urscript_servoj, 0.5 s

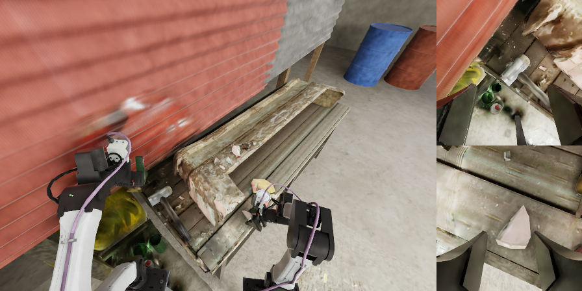R joints -13 102 40 -24 -63 -84, 280 -178 19, 24 86 -45, 96 -28 -1, 57. L joints 16 58 75 -50 14 9, 278 291 323, 85 -1 -53, -2 -100 0, 87. Camera -86 -47 869, 70 5 -71, 8 -100 1
servoj([-0.2304, 1.7781, 0.7030, -0.4109, -1.1014, -1.4717]) # right
rq_move(87) # right
servoj([0.2757, 1.0163, 1.3130, -0.8789, 0.2446, 0.1552]) # left
rq_move(1) # left

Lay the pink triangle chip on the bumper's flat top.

servoj([-0.2230, 1.7827, 0.6974, -0.3664, -1.1027, -1.4583]) # right
rq_move(122) # right
rq_move(0) # left
